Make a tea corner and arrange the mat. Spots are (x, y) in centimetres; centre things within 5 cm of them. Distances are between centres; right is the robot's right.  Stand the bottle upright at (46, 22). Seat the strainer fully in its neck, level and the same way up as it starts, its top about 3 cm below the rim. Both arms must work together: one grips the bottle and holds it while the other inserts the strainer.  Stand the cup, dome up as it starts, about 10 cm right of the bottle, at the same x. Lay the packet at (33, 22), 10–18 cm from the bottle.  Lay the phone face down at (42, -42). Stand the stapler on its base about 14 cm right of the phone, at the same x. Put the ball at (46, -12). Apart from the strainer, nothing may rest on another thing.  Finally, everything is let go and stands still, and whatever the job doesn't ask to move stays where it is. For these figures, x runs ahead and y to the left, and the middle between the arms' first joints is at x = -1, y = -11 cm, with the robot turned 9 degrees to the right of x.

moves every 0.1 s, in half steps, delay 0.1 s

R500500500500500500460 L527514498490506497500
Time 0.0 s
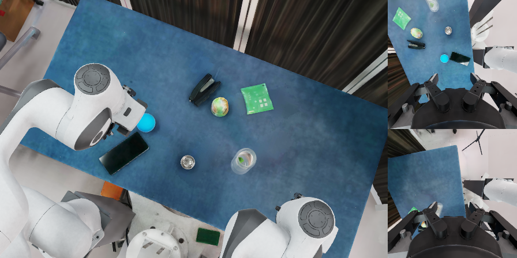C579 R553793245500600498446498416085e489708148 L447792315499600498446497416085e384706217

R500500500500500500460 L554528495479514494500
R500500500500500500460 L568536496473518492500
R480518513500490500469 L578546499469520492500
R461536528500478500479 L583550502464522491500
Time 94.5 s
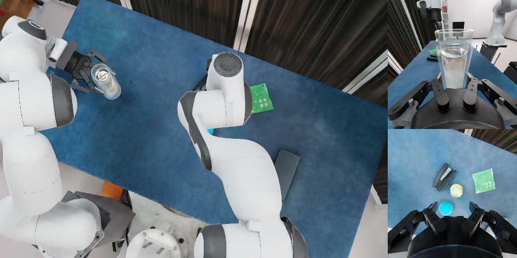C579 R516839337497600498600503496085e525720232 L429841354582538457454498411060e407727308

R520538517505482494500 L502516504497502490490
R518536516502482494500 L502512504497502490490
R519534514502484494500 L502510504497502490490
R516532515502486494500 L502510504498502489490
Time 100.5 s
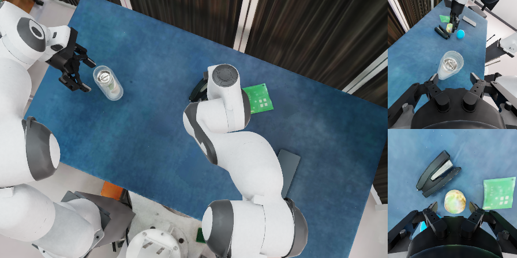C579 R518862338500600498599500512085e528733242 L420826353555578471497467406085e405705277

R504520515 L501512488498492513500
R505518516 L503512490498492513500
R504516515 L502506491500494510500
R502512511 L500502493500498507500
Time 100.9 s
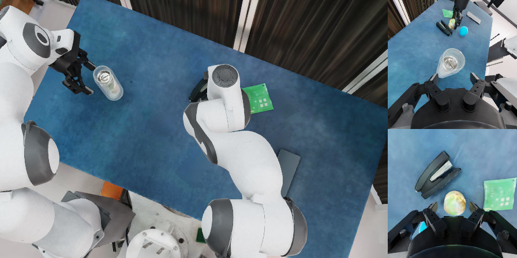C579 R518864339500600499599500512085e528734243 L420829352552581473502466406085e405704276

R501506508 L499496494
L500494497
L498494499
R501496498 L498496499
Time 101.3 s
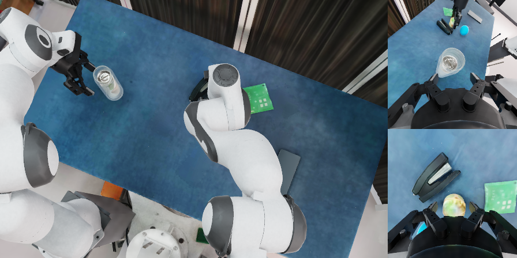C579 R518865340500600500599500512085e528735244 L420829351551581473503466406085e405704275

R500496497
R499496494
R499496494
R501496496
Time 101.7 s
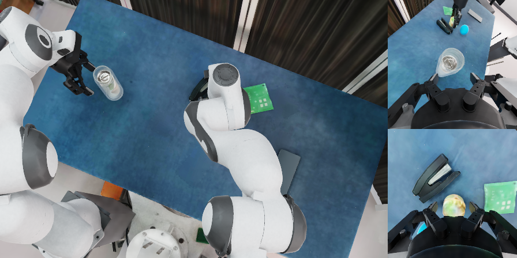C579 R518865340500600500599500512085e528735244 L420828351551582473503466406085e405704274

R501496496
R501496496
R501498496
R501498496
R501498496
R501496496
R501498496
R501498496
R501498496
R501498496
R501498496
R501498496
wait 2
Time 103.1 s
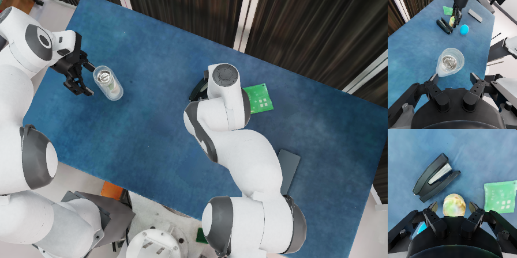C579 R518865340500600500599500512085e528735244 L420828351551582473503466406085e405704274

hold
hold
hold
R500500500502500501460
R500500500502500501460
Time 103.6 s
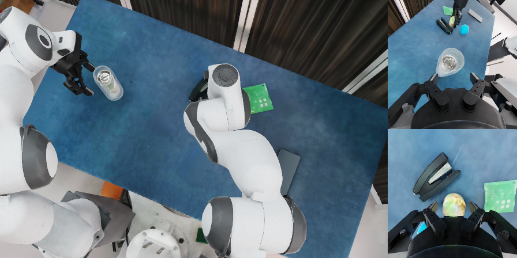C579 R518865340500600499599500512081e528735244 L420828351551582473503466406085e405704274

R500500500502500501460
R499500502502500501460
R499500502502500501460
R499502502502500501460
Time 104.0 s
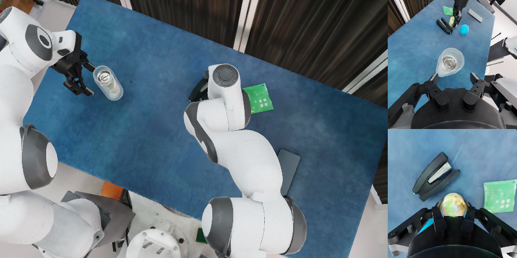C579 R518865339500600499599500512056e528735244 L420828351551582473503466406085e405704274

R498500503502500501460
R498500503502500501460
hold
hold
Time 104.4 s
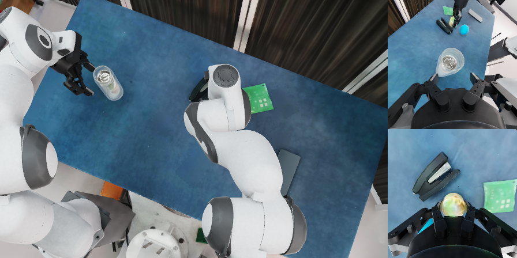C579 R518865340500600500599500512056e528735244 L420828351551582473503466406085e405704274

hold
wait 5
R497462500499504502490
R494424501499508502490
R487394500499524502490
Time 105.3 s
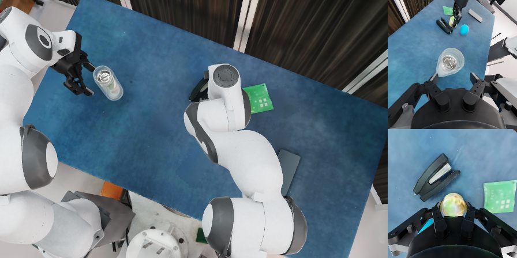C579 R518863341500600501599500511056e528733242 L420828351551582473503466406085e405704274

R479376494496540499490
R460392490496550499490
R445414486494554498490
R425450486493556500490
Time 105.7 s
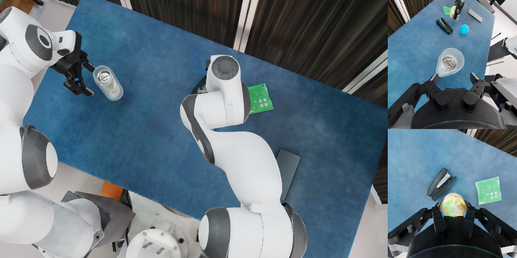C579 R515847343500600503600501490056e525727239 L420828351551582473503466406085e405704274

R414478488493558500490
R409494492494558501490
R411500496494558501490
R411500498496560499490
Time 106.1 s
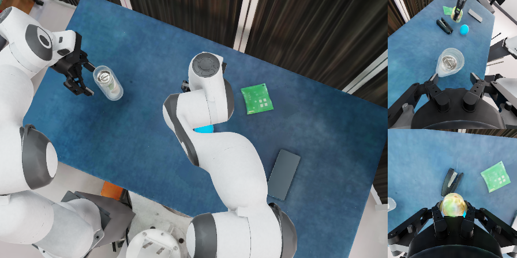C579 R501844342499600502593501463056e519725238 L420828351551582473503466406085e405704274

R413498502496560499490
R414496508496560499490
R413496512496560499490
R414500515496560499490
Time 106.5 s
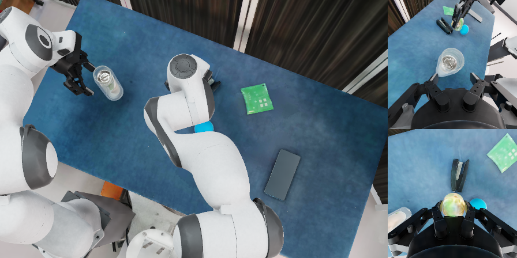C579 R487844341499600502579502438056e512725239 L420828351551582473503466406085e405704274

R412506517496560499490
R411516518496560499490
R410522520496560499490
R409530522494558501490
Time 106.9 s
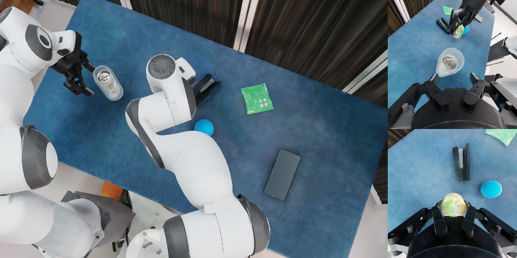C579 R474845341500600502558502418056e506726240 L420828351551582473503466406085e405704274

R410532523494558501490
R410534523494558501490
R410536523494560498490
R422546524494552498490
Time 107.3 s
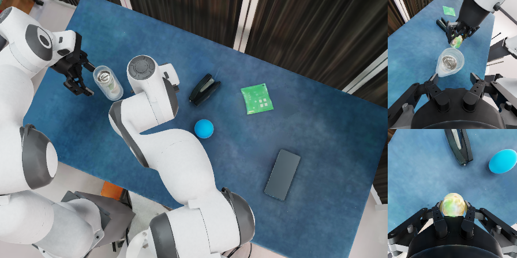C579 R461849342499600502532502405056e499731243 L420828351550582472503466406085e405704274

R436554522496542499490
R450556523496532499490
R470544520496522499490
R480538523498514499490
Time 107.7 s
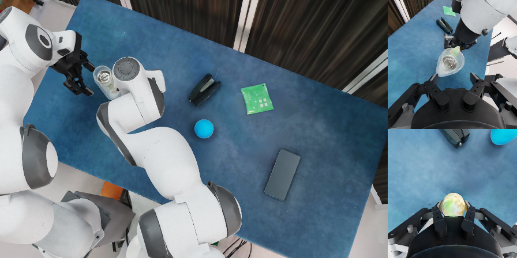C579 R453856342500600500516500401056e494736246 L420828351550582473503466406085e405704274

R486534522498510499490
R489532522500506500490
R487530520
R486530519
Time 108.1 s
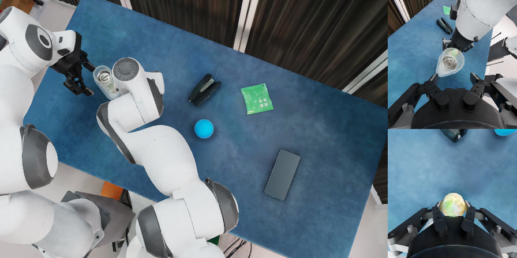C579 R453860343500600499513499401056e493739248 L420828351550582473503466406085e405704274

R486522519
R486522519
R488522519
R488524519
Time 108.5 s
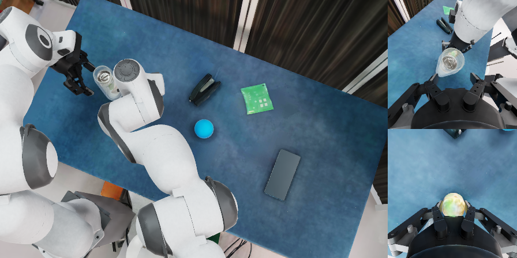C579 R453862343499600499513499401056e493740248 L420828351550582473503466406085e405704274

R488520519
R488516519
R488510519
R488508519
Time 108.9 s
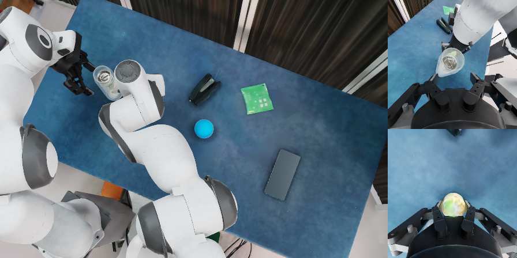C579 R453864343499600499513499401056e493742249 L420828351550582473503466406085e405704274

R488506516
R490504510
R495504506
hold
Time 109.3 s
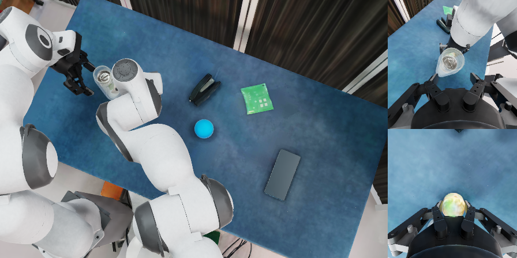C579 R451865345500600501512501401056e491743250 L420828351550582473503466406085e405704274

R504502498
R505502494
R505502494
R505502494
R505502494
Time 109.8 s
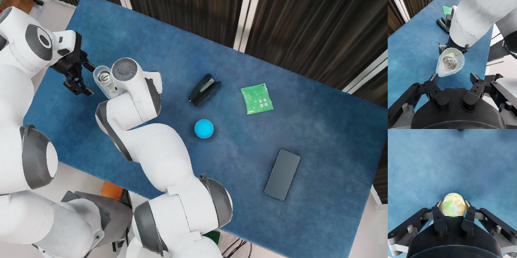C579 R451865346500600501512501401056e491744250 L420828351550582473503466406085e405704274

R504502495
R504502495
R504502495
R502502497498500499529
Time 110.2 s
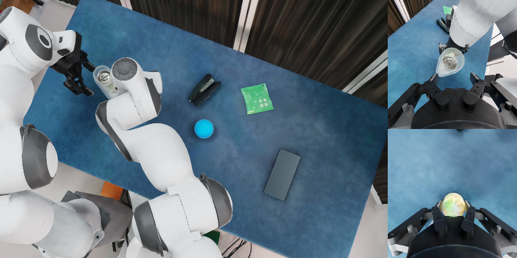C579 R451865346500600500512500401056e491744250 L420828351550582473503466406085e405704274

R502502497498500499529
R502502497498500499529
R500498500500500500521
R498494503502500501511
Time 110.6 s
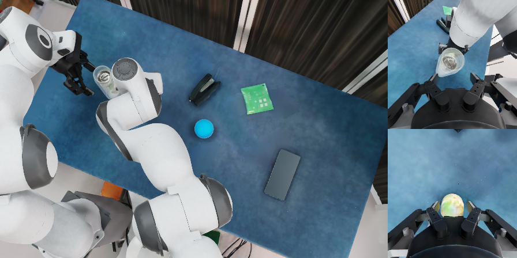C579 R452866344500600499512499401083e491744250 L420828351550582472503466406085e405704274

R496492505
R496490505
R498492503
R497494500
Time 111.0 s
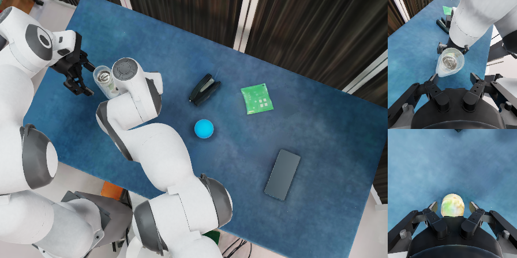C579 R452866345500600499512499401085e491744250 L420828351550582472503466406085e405704274

R498496499
R498496499
R498496499
R498496499
R498472499
R500446497
R504424495
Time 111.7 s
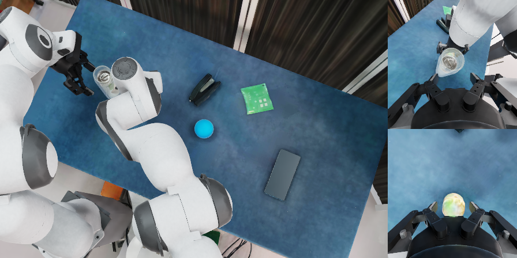C579 R451863346500600500512500401085e491743249 L420828351550582472503466406085e405704274

R508412489499498502500
R526412475497490508500
R544418461495480514500
R547442458493478512500
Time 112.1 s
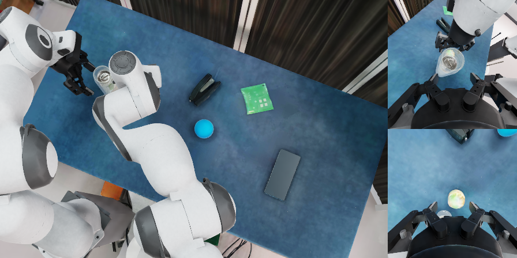C579 R452850347497600502514503401085e494737246 L420828351550582472503466406085e405704274

R563456450494470518500
R570464443496464522500
R554478448496470519500
R560476450500468520500
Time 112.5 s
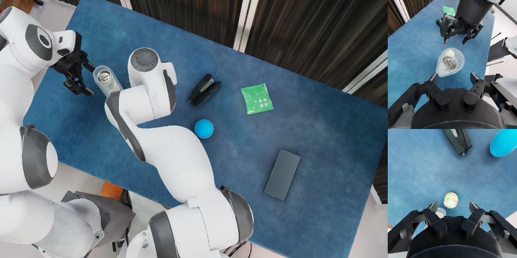C579 R461844343487599499527502404085e502729242 L420828351550582472503466406085e405704274

R561472448504462525500
R545478456504468521500
R548478459506472519500 L518484516499496504500
R547478460506472519500 L536466535500492510500
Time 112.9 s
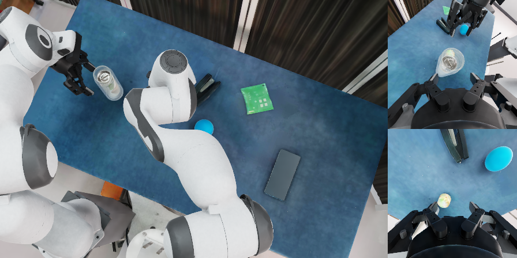C579 R469840339477597497540506408085e511724238 L420828351550582473503466406085e405704274

R544478458507470520500 L554452548499488514500
R550476457509468522500 L565442554500488517500
R555476456509468522500 L566440555500488517500
R556476455509468522500 L562440551500488520500
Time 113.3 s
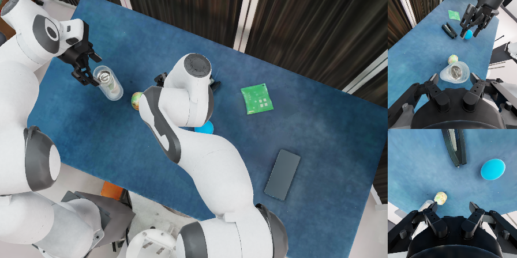C579 R476836335467594497551515415085e517721234 L429822360548584475510467406085e407704274

R555474454509468522500 L560444547499486522500
R554474451508468523500 L562446544500486523500
R552472451508468523500 L564450541500486523500
R552472451510470523500 L571456536502484524500
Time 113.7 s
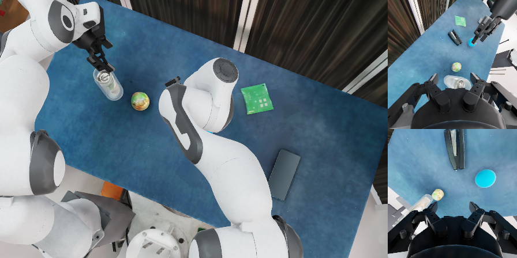C579 R485832331458590496560525424085e523718230 L439814367543587478517468407085e409704274

R550472453510470523500 L576464532502484524500
R550474453510470523500 L578472529502482524500
R550474453512470524500 L584482525504482525500
R549474454514470525500 L586492522506482525500
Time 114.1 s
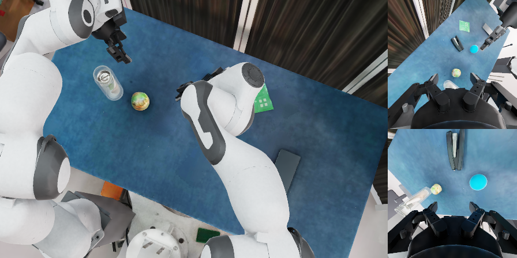C579 R493827327448586495566536434085e528716225 L452808370538590479526468409085e412704273

R549474454514472525500 L587498518506484525500
R548472456515472524500 L589508512508482523500
R548472456516472525500 L588514506508482523500
R547472458516474525500 L586518505508482523500
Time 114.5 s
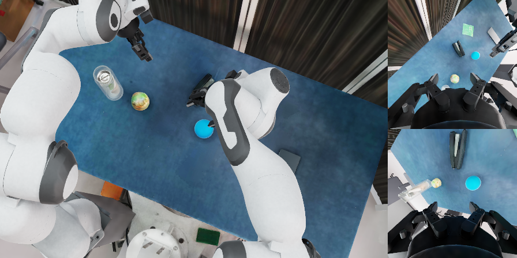C579 R502823323440579494569548445085e532715222 L466808370531593482535471411085e416705274

R547472458516474525500 L582530497509482524500
R547472460518474526500 L579540494510480523500
R546470462518474526500 L574548491510480523500
R548468466520476527500 L565558484512480521500
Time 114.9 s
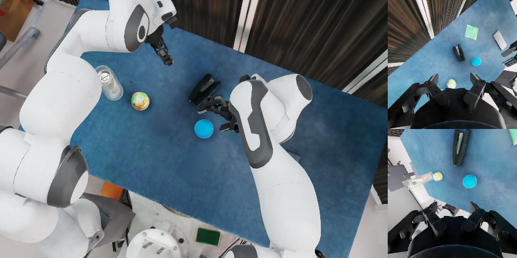C579 R510820317432573492568559458085e536715218 L479813367523596485544476414085e422706274

R548466469521476528500 L555566476513482520500
R548466473521478528500 L548572473513482520500
R548468473523478530500 L540576467512482517500
R548470476523478530500 L536578465512482517500
